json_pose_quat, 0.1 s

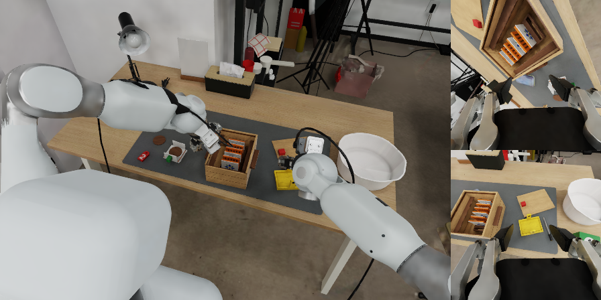R 586 -236 194, 66 8 -74, 12 -99 -1, 75. L 625 73 158, 51 1 -86, -70 58 -41, 75. Camera -74 -188 968, 63 18 -75, 28 -96 0
{"right": {"position": [0.586, -0.236, 0.194], "rotation": [0.024, -0.932, -0.054, -0.357], "gripper": 0.075}, "left": {"position": [0.625, 0.073, 0.158], "rotation": [0.236, -0.440, 0.858, -0.118], "gripper": 0.075}}

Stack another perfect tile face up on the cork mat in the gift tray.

{"left": {"position": [0.620, 0.041, 0.150], "rotation": [0.250, -0.306, 0.915, -0.084]}}
